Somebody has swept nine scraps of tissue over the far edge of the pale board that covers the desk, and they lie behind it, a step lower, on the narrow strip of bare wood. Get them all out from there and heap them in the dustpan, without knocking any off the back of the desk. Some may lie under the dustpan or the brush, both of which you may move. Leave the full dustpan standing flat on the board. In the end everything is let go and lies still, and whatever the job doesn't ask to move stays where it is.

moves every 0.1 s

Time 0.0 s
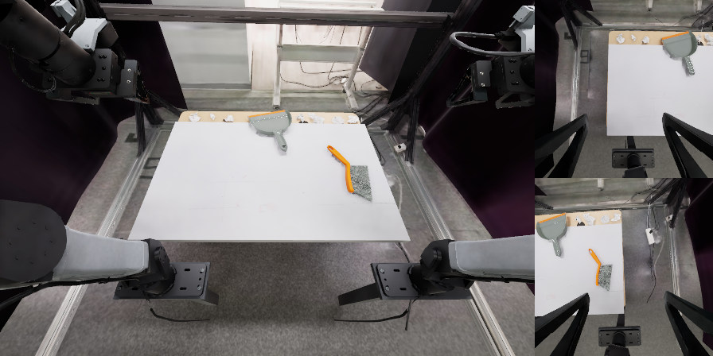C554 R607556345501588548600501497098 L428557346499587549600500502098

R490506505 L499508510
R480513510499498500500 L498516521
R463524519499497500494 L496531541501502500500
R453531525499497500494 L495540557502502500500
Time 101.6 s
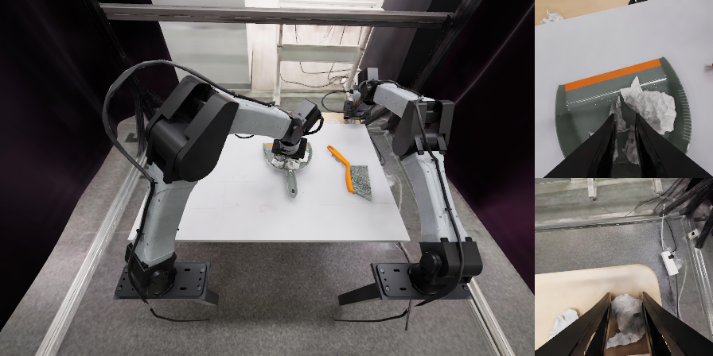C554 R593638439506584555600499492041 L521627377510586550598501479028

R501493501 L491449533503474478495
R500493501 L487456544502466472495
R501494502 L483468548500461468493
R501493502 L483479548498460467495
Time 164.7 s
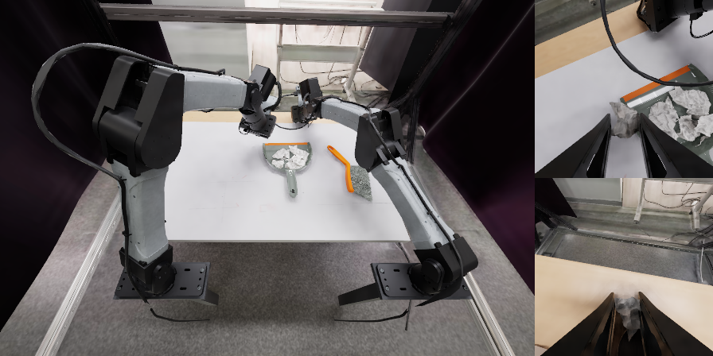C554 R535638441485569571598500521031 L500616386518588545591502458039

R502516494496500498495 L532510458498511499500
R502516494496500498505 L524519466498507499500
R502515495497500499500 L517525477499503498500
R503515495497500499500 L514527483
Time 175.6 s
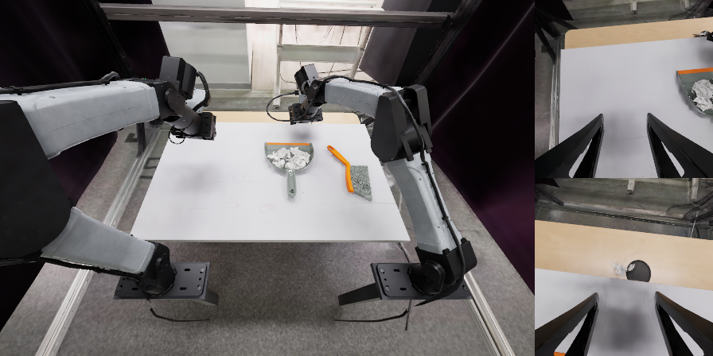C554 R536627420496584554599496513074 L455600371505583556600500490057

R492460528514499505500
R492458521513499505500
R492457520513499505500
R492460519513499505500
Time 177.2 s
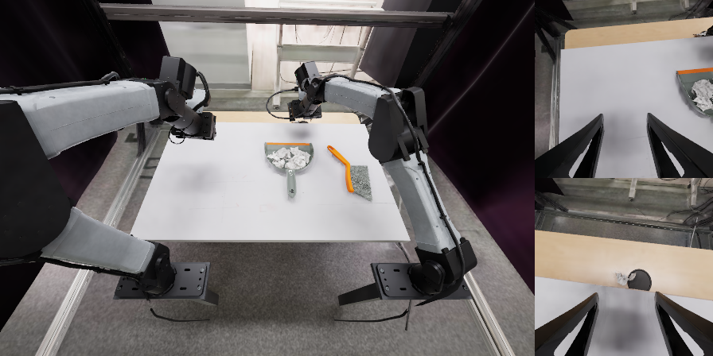C554 R535625423494582557599498514074 L455600371505583556600500490057

R497468513510500503500
R497469511509500503500
R497470511509500503500
R497470511508500503500
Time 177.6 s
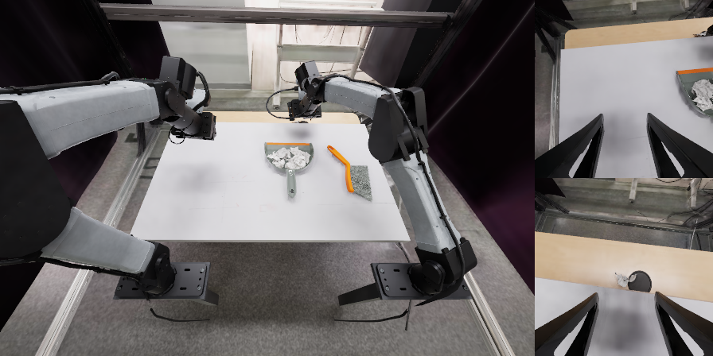C554 R535624423494581558599498514074 L455600371505583556600500490057

R497470510508500503500
R497470510508501503500
R497471510508501503500
R497471510508501503500
R500480513508501503492
R503489516507501503492
R503498520507500503495
R504508523506500503500
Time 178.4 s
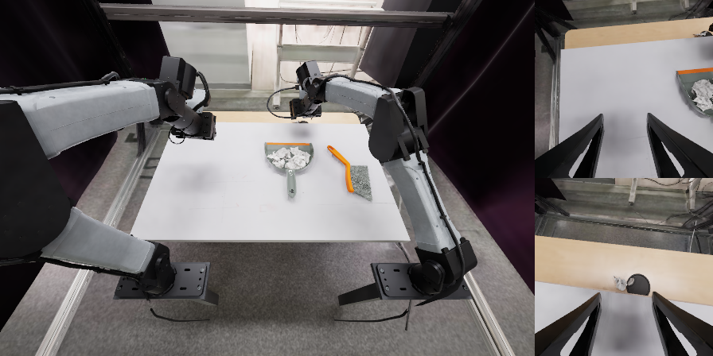C554 R536625425493580559599498514067 L455600371505583556600500490057

R501513523505500502500
R497511522505500502500
R494503519506499502500
R494496517506499503500
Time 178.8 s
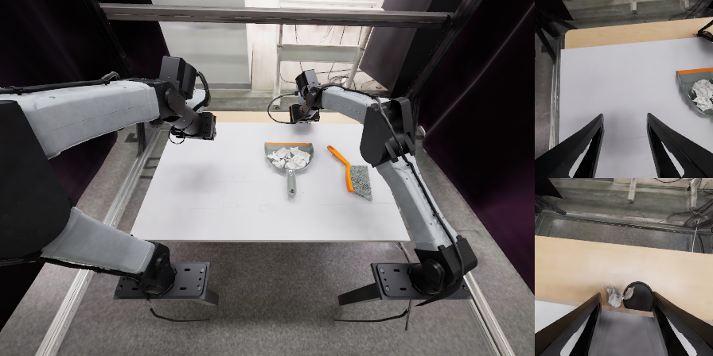C554 R536633429494581559599498514067 L455600371505583556600500490057

R496494514505499502500
R496494514505500502500
R498497509503500501500
R500500505
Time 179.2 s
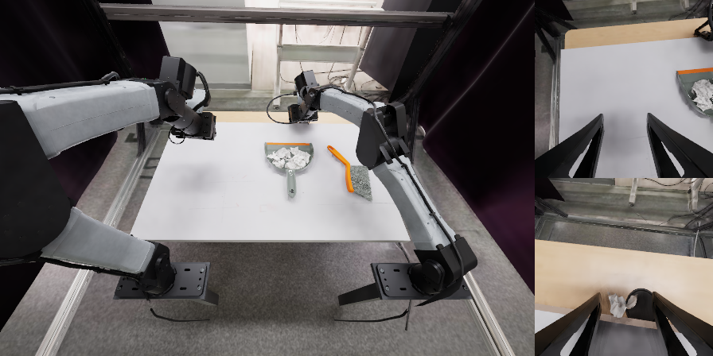C554 R535634431493580560599498514067 L455600371505583556600500490057

R501501502500500501500
R501502501500500500500
R502505500499500500500
R502507499498500500500
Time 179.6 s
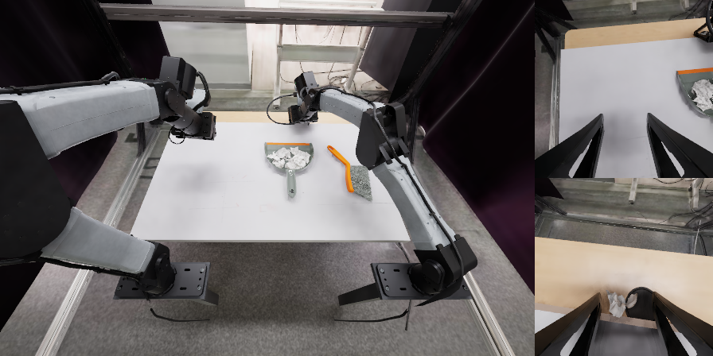C554 R535635431493580559599498514067 L455600371505583556600500490057

R502507499
R502507499
R502507499
R502507499
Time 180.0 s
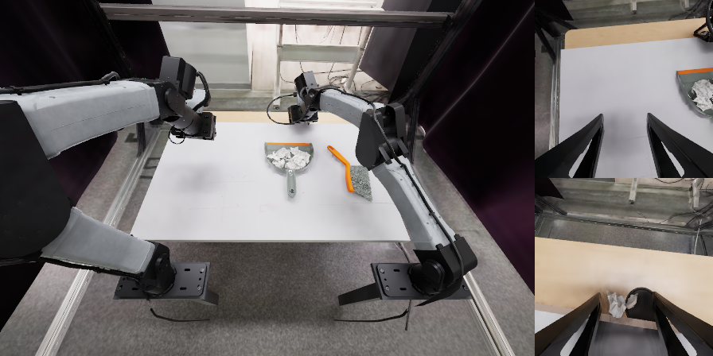C554 R535635431493580559599498514067 L455600371505583556600500490057

R502507499
R502506499
R502506498
R502506498
R502506498
R502506498
R502506498
R502506498
R502506498
R502506498
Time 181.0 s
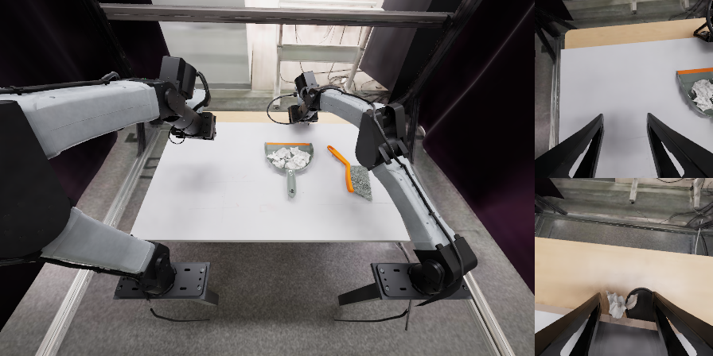C554 R535635431492580559599499514067 L455600371505583556600500490057

R502506498
R502506498
R502505498
R502505498
R502505498
R501505498
R502505497
R502505498
R502506497
R501505497
R501505497
R499494498501500500495
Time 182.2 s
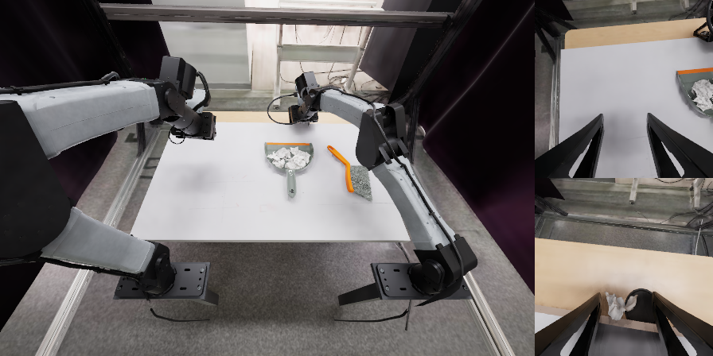C554 R536636432492580560599499514066 L455600371505583556600500490057

R497483500503500501495
R494480498503500501489
R490476496502500500492
R491478495502500500487
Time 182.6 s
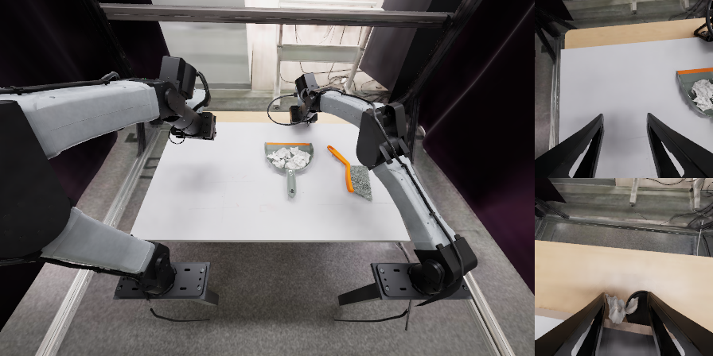C554 R535636432491579561599500514053 L455600371505583556600500490057

R492478495501500499491
R493480495501500499493
R496481495
R495481496
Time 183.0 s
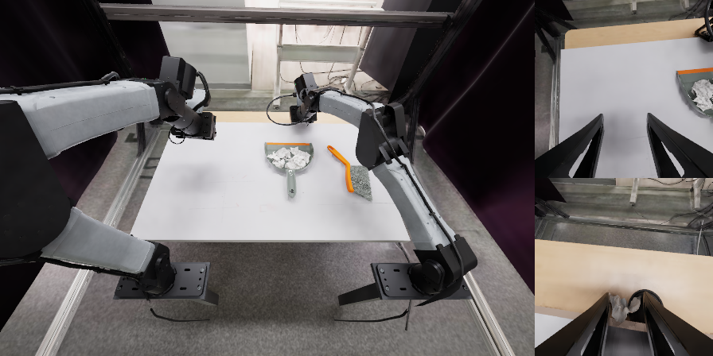C554 R535636432491579561599500514045 L455600371505583556600500490057

R496481496
R496481496
R496481496
R496481496
R496481496
R496481496
R496481496
R496481496
R496481496
R496481496
R496482496
R496482497
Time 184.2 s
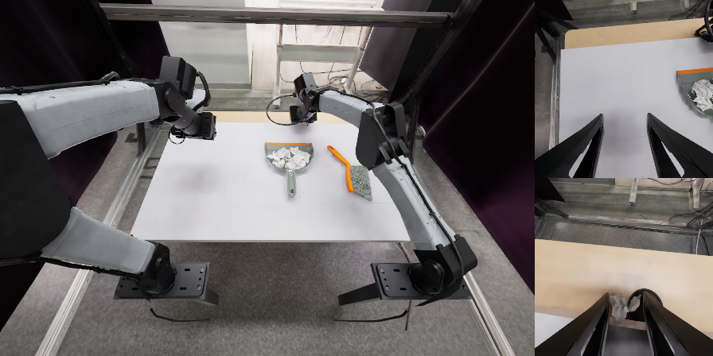C554 R535636431492579560599500514044 L455600371505583556600500490057

R496482497
R495482497
R495482497
R496482497
R495482497
R495482497
R495482498
R495482498
R495482498
R495482498
R495481498
R495482498
R495480498501500500495
R495478497501500500495
R496478498502500500493
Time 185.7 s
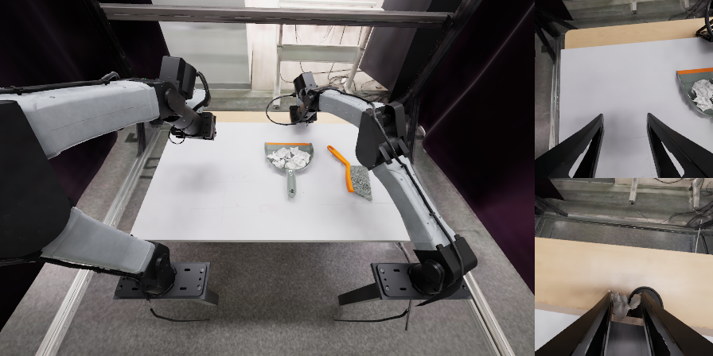C554 R534635431493580560599499514039 L455600371505583556600500490057

R496479500
R496480500
R497479500
R497479500
R497480500
R497480500502500500495
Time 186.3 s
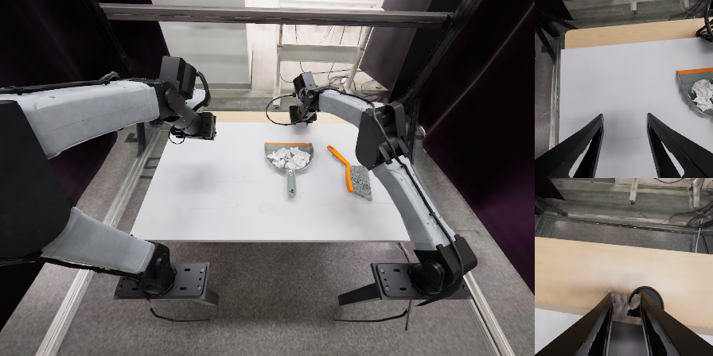C554 R534635430492580560599499514037 L455600371505583556600500490057

R497480500502500500495
R497479501502500501495
R497479501503500501505
R497480501
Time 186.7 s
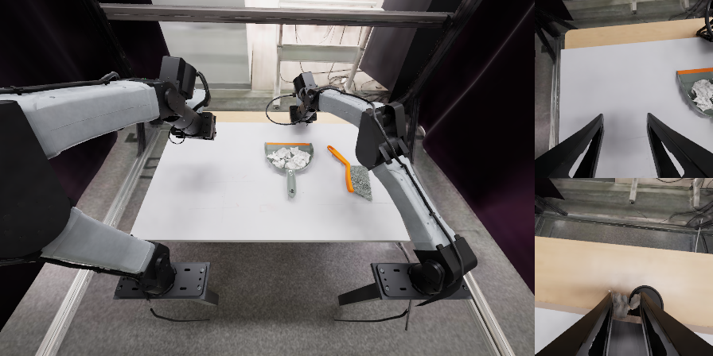C554 R534635430493580559599499514037 L455600371505583556600500490057

R497480501
R497480501
R497480501
R497480501
R497480501
R497480501
R497480501
R497480501
R497480501
R497480501
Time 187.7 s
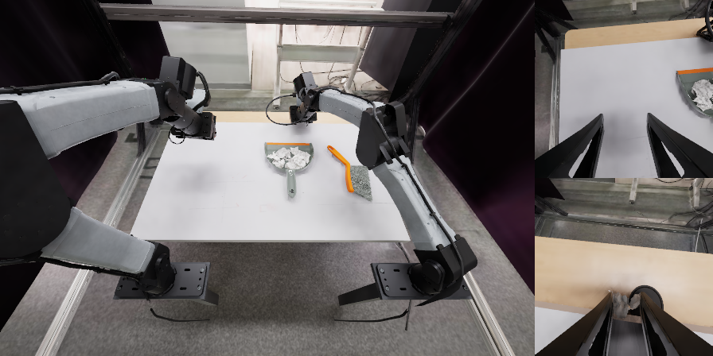C554 R534635430493580559599499514037 L455600371505583556600500490057

R497481501
R496481502
R496481502
R496481503
R496481503
R496481503
R496481503
R496481503503500501500
R496481503
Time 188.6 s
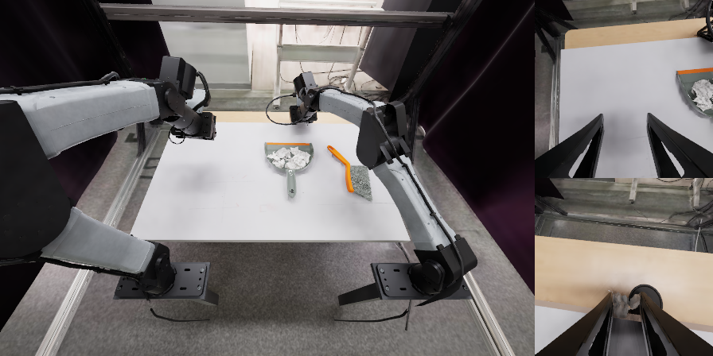C554 R535635430493580559599499514037 L455600371505583556600500490057

R496481503503500501500
R496481503503500501500
R496481504504500501500
R495481504504500501500
R496482504504500501500
R496482504504500501500
R498482504504500501490
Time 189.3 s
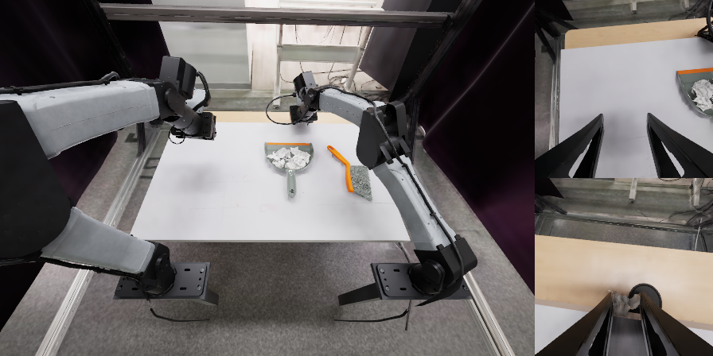C554 R535635430493581559599499514036 L455600371505583556600500490057

R500482504504500501490
R500481505504500501490
R500480506504500501490
R499479508504500502490
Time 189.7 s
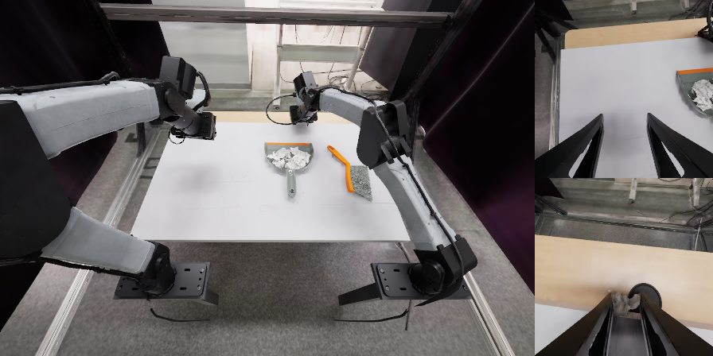C554 R535635429493581559599499514036 L455600371505583556600500490057

R499477509505500502490
R499477509505500502490
R498478510506500502490
R497478510506500502490
R497478510506500502490
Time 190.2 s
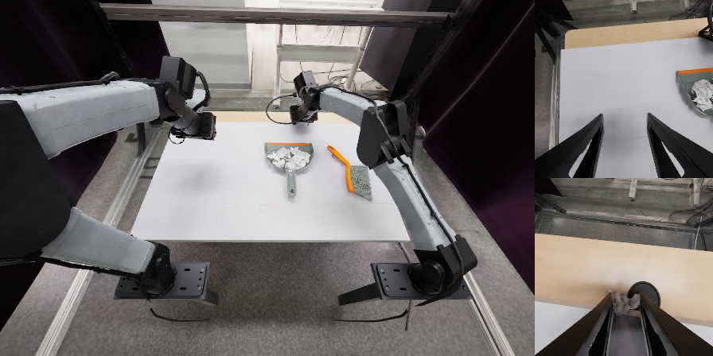C554 R535634429493581558599498514036 L455600371505583556600500490057

R498478511506500502490
R498479511507500502490
R498479511507500503490
R498480511507500503490
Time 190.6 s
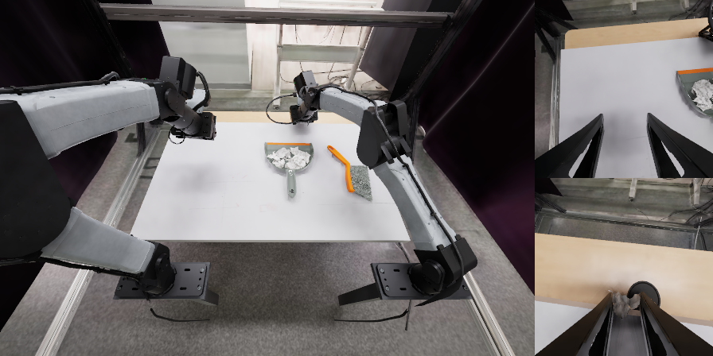C554 R535634429493581558599498514036 L455600371505583556600500490057

R498479511507500503490
R497478510506500502490
R497478509506500502490
R498478509506500502490
R498478510506500502490
R498478510506500502490
R498478510506500502490
R498478510506500502490
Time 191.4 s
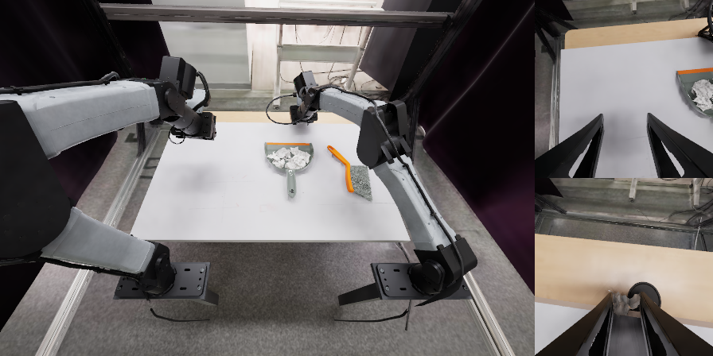C554 R535634429493581558599498514036 L455600371505583556600500490057

R498478510506500502490
R498478510506500502490
R498480509506500502490
R498484507505500502490
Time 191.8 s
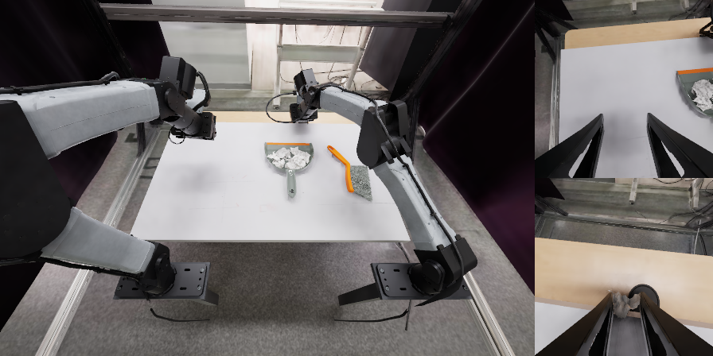C554 R535633430493580559599499514036 L455600371505583556600500490057

R498486506504500502490
R498486506504500502490
R497486506504500502490
R497486506504500502490
R497486506504500502490
R497486506504500502490
R497487505504500502490
R498487505504500502490
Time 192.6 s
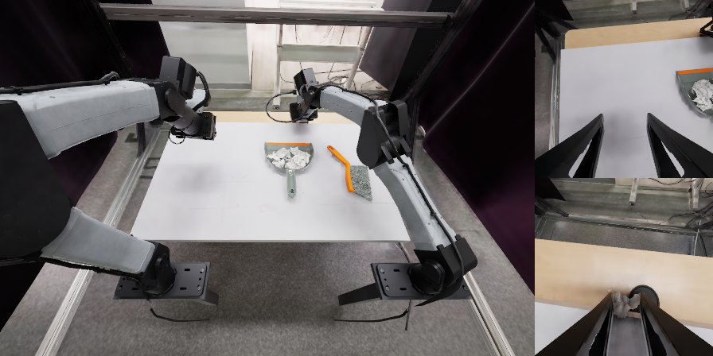C554 R534632430493580560599499514036 L455600371505583556600500490057

R498488505503500501490
R498490504503500501490
R499491503
R500496502
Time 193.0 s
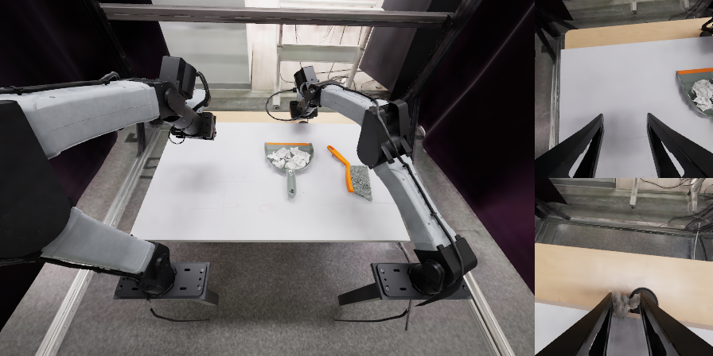C554 R534630431492579561599499514036 L455600371505583556600500490057

R500497502
R500486501503500501490
R500476500504500502490
R501464500506500502490
R500455502508500503490
R499453503508500503490
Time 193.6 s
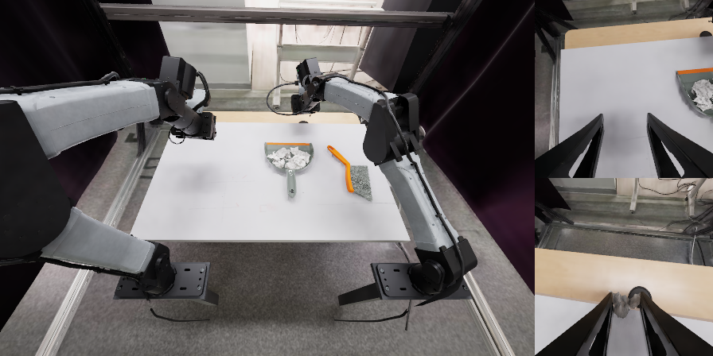C554 R534620430491576564599500514036 L455600371505583556600500490057

R500456502508500503490
R500462498507500502490
R501465495506500502490
R497469485505499501490
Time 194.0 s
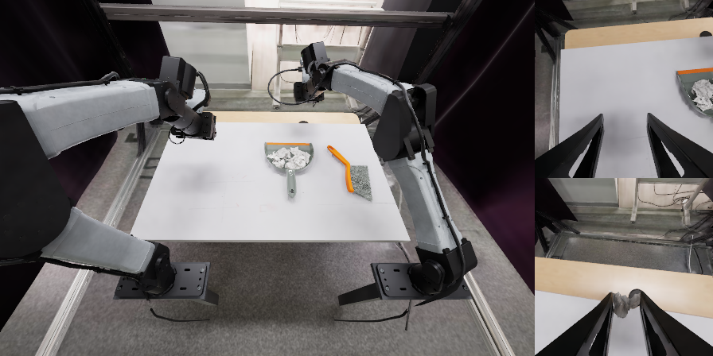C554 R535608429489572568599502514036 L455600371505583556600500490057

R494473477504499500490
R489483467502497500490
R483489463501496500490
R482496460501496500490
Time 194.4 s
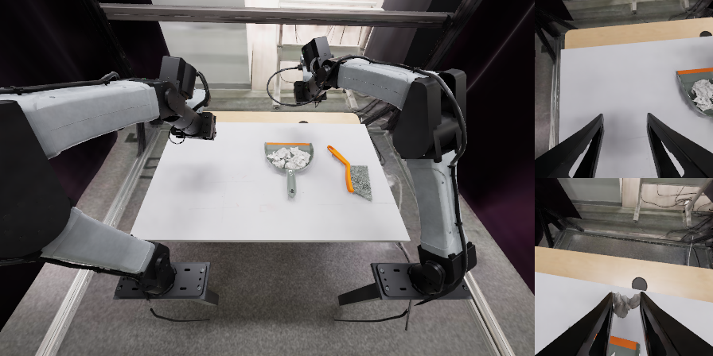C554 R532603418487573567598501518036 L455600371505583556600500490057

R484499461500497499490
R485500461500498499490
R486498462501499500490
R487498460500499500490
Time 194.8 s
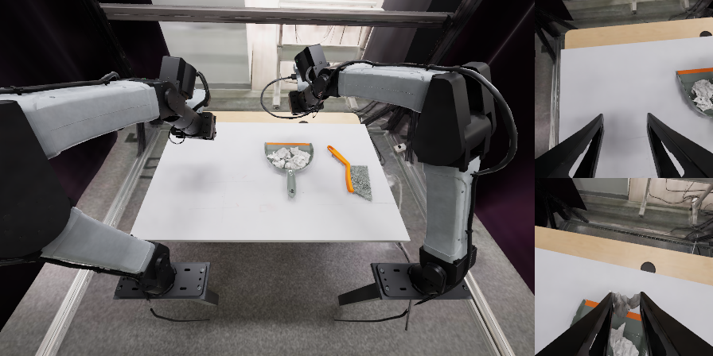C554 R527603403485575564597499524036 L455600371505583556600500490057

R487498460500499500490
R488499460500499500490
R488501459500499500490
R489506460499499500490
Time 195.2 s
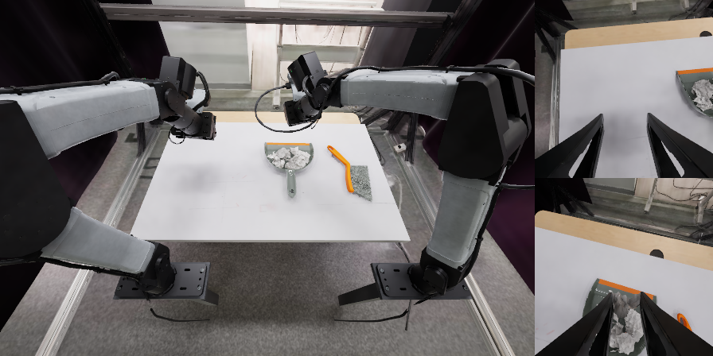C554 R522602389483576562596498529036 L455600371505583556600500490057

R490509462499500500490
R493514470
R496517477500502500490
R497519485
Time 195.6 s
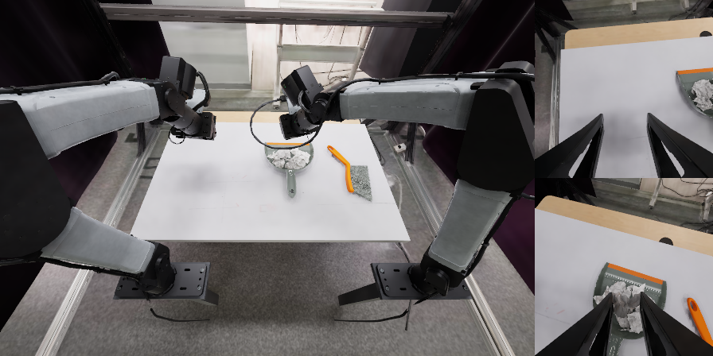C554 R519606379482578560595498532036 L455600371505583556600500490057

R498519488501503501490
R498520490502503501490
R498520491502503502490
R498520492502503502490
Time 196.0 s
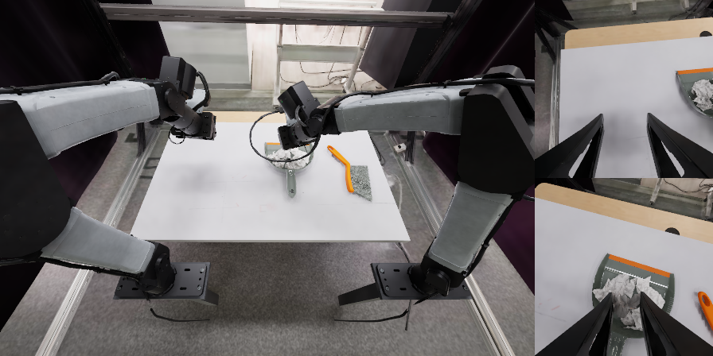C554 R518612375482579559595497532036 L455600371505583556600500490057

R499520493502503502490
R499514496502503502490
R500509499502503501490
R500505501502503501490
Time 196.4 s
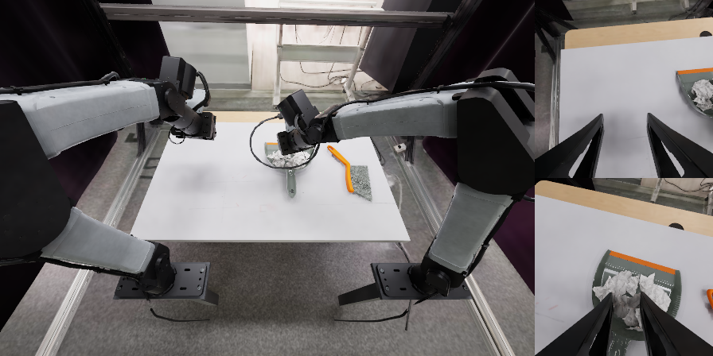C554 R518615373482578560595498531036 L455600371505583556600500490057

R501506500
R501506499
R502507498
R502508498
R502508498
R502508498
R502508498
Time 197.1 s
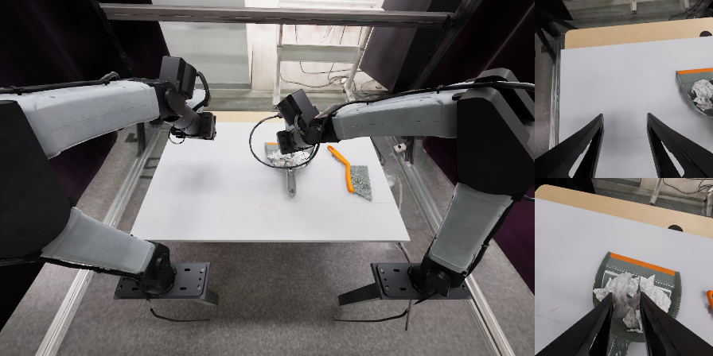C554 R517614374481577561595499531036 L455600371505583556600500490057

R502508498
R502507498
R502507498
R503507498
R503507498
R502507498
R502506499
R502506499
R502506499
R502506499
R502506499
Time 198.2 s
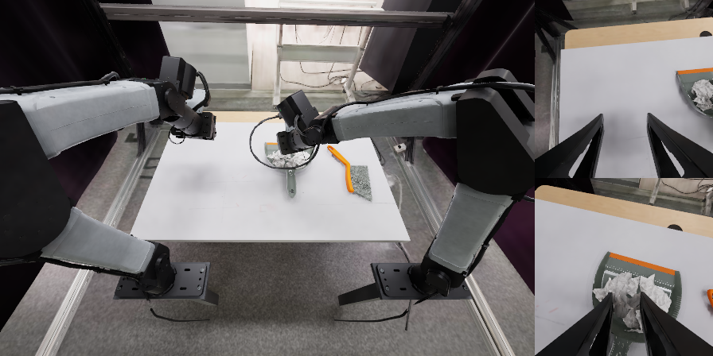C554 R517615374482577562595499530036 L455600371505583556600500490057

R502506499
R501506498
R500504499
R500503499
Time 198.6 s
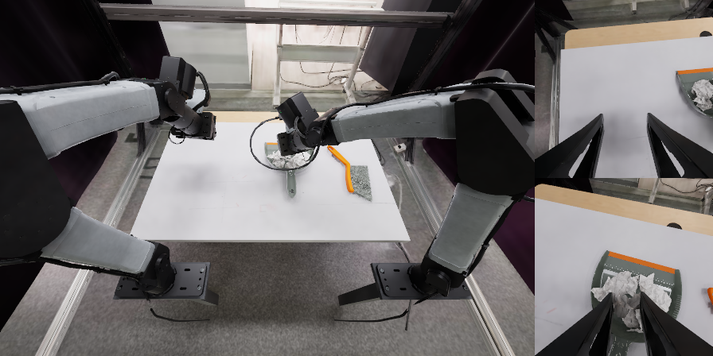C554 R518615373482577562596498529036 L455600371505583556600500490057

R500503500
R500503500
R501507498
R501510497
R501514496
R500514496
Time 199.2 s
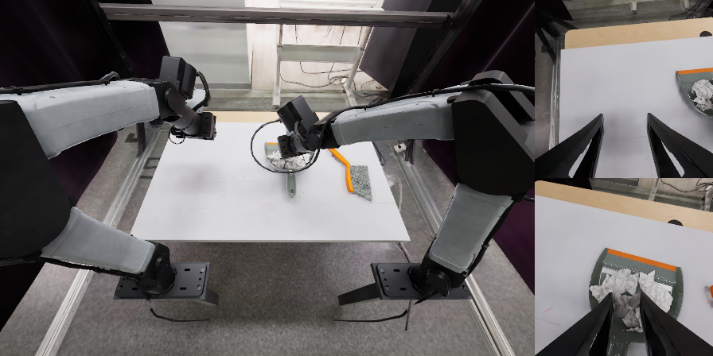C554 R518618372483577562596498529036 L455600371505583556600500490057

R499514496
R499515496
R499512498
R499510500
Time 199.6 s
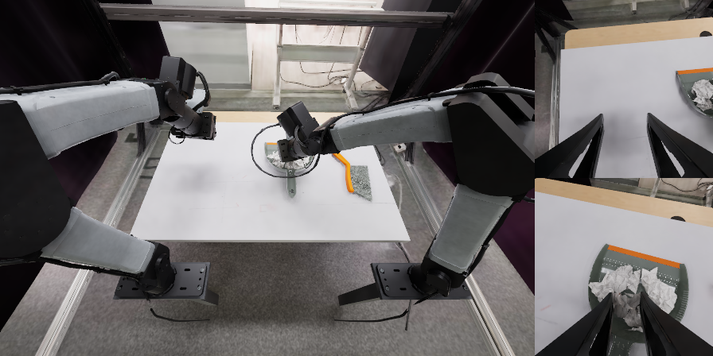C554 R518619371482576562596499529036 L455600371505583556600500490057

R500508501
R501509500
R501510499
R501510499498500498520
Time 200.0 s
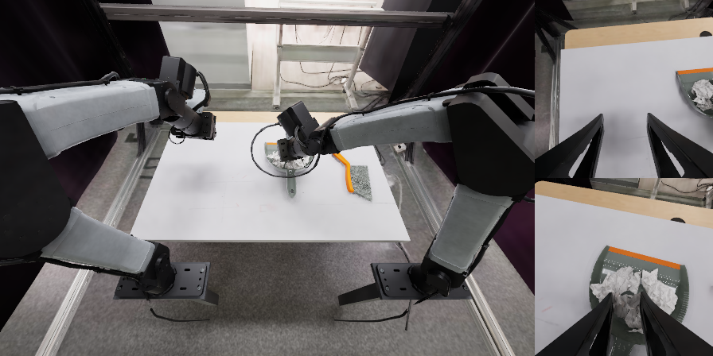C554 R518619372482576563596499529038 L455600371505583556600500490057

R501510499498500498520
R501510499498500498515
R501510499
R501510499
